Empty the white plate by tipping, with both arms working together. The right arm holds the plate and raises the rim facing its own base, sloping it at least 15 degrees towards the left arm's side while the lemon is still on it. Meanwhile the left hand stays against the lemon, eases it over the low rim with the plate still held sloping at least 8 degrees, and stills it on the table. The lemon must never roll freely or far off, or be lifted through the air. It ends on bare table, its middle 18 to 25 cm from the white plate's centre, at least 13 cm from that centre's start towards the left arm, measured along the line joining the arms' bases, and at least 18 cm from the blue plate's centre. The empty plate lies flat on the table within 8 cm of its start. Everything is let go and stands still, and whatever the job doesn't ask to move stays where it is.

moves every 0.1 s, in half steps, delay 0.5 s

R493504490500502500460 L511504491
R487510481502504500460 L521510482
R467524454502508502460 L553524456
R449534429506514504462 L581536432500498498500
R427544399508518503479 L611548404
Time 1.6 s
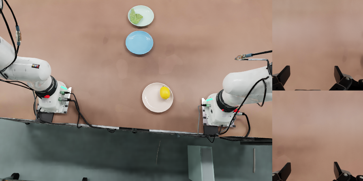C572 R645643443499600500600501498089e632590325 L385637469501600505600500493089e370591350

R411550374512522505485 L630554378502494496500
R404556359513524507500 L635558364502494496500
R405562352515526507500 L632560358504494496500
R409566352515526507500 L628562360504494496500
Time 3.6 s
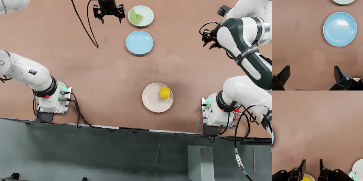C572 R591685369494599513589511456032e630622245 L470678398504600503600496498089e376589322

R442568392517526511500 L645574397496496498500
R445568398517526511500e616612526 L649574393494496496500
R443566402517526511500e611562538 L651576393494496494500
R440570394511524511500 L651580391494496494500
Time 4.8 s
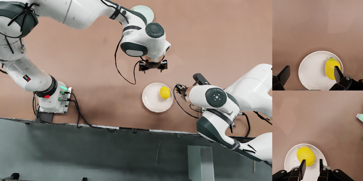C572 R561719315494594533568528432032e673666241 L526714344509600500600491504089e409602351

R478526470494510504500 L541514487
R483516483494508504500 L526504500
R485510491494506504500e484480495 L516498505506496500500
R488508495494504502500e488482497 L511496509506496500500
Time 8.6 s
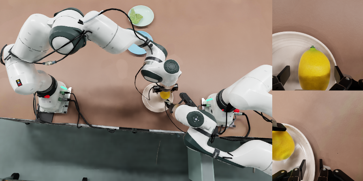C572 R552753306490593535566532432027e665659237 L546749327508600500599492507089e436629351

R500502504500494498500
R500502504500494498500
R500502504500494498500
hold
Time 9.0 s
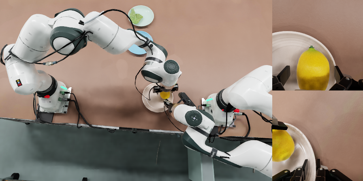C572 R551754306490593534566532432023e663659236 L547750327509600499599491507089e436630351

hold
hold
hold
hold
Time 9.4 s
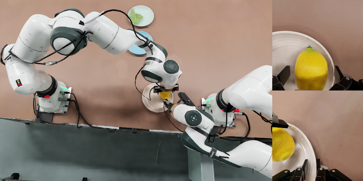C572 R551755306490593534567532433023e662659236 L547750327510599499599490507089e436630351

hold
hold
hold
hold
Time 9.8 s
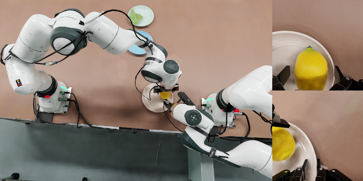C572 R551755307490593534568531434023e662659236 L547750327510599499599490507089e436630351

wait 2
R502500500500500500478 L496498502500500500479
R502500500500500500478 L494498502500500500479
R500502500500500500479 L494498502500500500479
R504506498498500498481 L494498502500500500495
R504506498498500498482 L494496502
R504506498498500498482 L496496502
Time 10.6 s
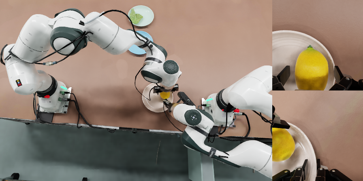C572 R551755307490594534568531434022e662659236 L547750327510600499599490507089e436630351

R506506498 L496494504
R506506498 L496494502
R506506498 L496494502
R506506498 L496494500
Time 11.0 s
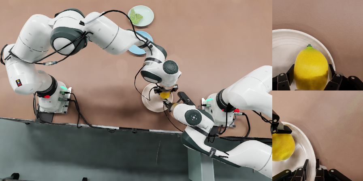C572 R551754307489593534568532434019e662659236 L547751327510599499599490507068e436630351

R506506498 L496496500
R506506498 L498496498
R506506498
R504506498
R504506498
R504506498
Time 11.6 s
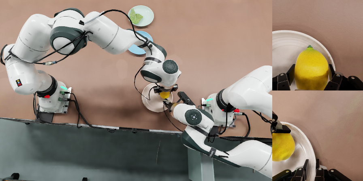C572 R551754307489593534568532434019e662659236 L546750328510599499599490507068e436629351

R504502498 L498500498500496500500
R504500498 L498500498500492500500
R502496498502500496490 L494498498498488500500
R502492498504500494490 L490494501498484500500
R502484498505500492490 L484492503498482500500
R500478498509500489490 L478490504498480500500
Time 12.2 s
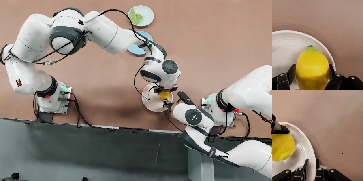C572 R551754307489593534568532434019e662659236 L546750328510599499599490507068e436629351

R498470498511500487490 L472488506498478500500
R496468498513500487490 L468488506498476500500
R494466496515502487490 L466488506496476500500
R490464497517502487490 L464488505496476502500
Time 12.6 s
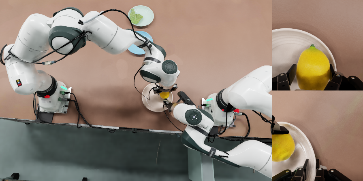C572 R551754307489593534568532434019e662659236 L546750327510599499599490513068e435628351

R488462497519502487490 L462490503496478502500
R486460499519502489490 L462490503496480502500
R484460501519502491490e483512493 L462492501496482500500
R482458505519502491490e483512491 L464492501496484500500
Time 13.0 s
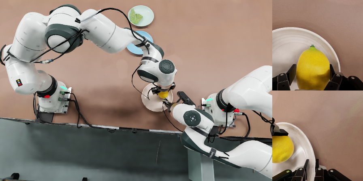C572 R551752308492593537571531436017e661658235 L543749328511599500597490524068e433625351

R482462505520502493490 L468492500496488500500
R482464503518504493490 L472492500496492500500
R484468503516504495490 L480492499
R484470503516504495490 L484492499496498500500
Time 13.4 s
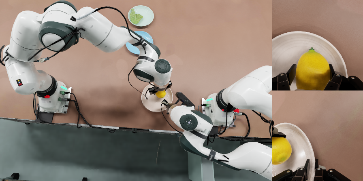C572 R550748307497591541574530439015e660657235 L538748328510599501594490533068e431621350

R486474505514504497490 L492492499
R488476505514504499490e496514496 L498492496
R490476505512504499490e498514498 L502492496
R490478505512504499490 L502492496
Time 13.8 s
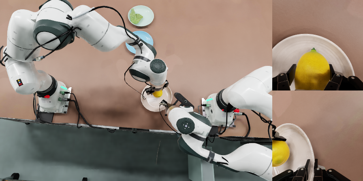C572 R549745307500589545576529442013e658656235 L533748329511599501592490537068e428618350

R492478505512504501490 L504492496
R492482505510504501490 L504492496
R496486504508504499490 L504494498
R498490506506502500490 L502496498
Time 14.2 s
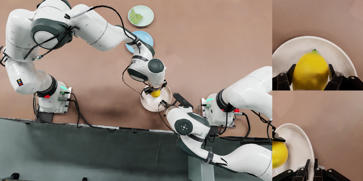C572 R548745307501589546576529442012e657656234 L531748329511599501592490537068e427617350

R499494508
R499498508
R500500506
R500500504
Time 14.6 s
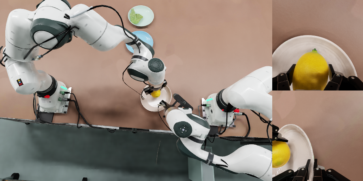C572 R547743307502587549576531442011e656656234 L531747328510599500592491539068e427616350

hold
hold
hold
hold
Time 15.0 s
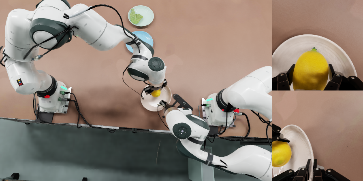C572 R547742307502586550575532442010e656658234 L531746329510599499592491539068e427616350

hold
hold
hold
hold
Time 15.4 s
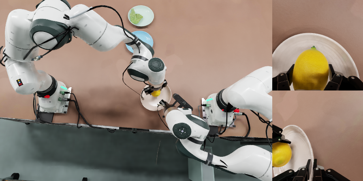C572 R547741308502586551575532442009e657658234 L531747328511599499592491538068e427616349

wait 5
L498500500502516502500
L496500500504532502500
R502504498502500498491 L488502501506560502500
R502504498504498498491 L482506501508580501500
R502504498508498497491 L470508502508580501500
R500504496508498497491 L462512505508572503500
R500504494510500497491e500498500 L454514507508550503500
R500504494510500497491e498498500 L450516508506530506500
R500504494510500497491 L448512508504520506500
